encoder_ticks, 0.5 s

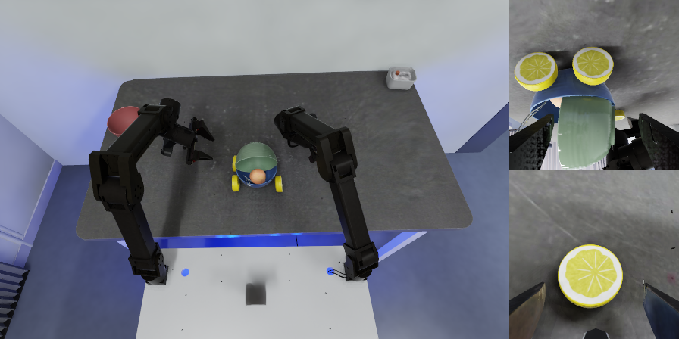R joints 22 141 113 -71 45 104, 452 -252 38, 14 -70 -70, -98 -20 1, 78. L joints -6 108 88 -58 41 -96, 383 146 141, 6 -67 -74, 99 -2 10, 69. Camera -163 -17 920, 51 2 -86, -1 -100 -2
2298,3654,3333,1239,2564,3236,78,1984,3279,3051,1393,2517,951,69

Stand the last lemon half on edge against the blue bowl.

2279,3653,3293,1309,2568,3205,79,1984,3279,3051,1393,2517,951,69
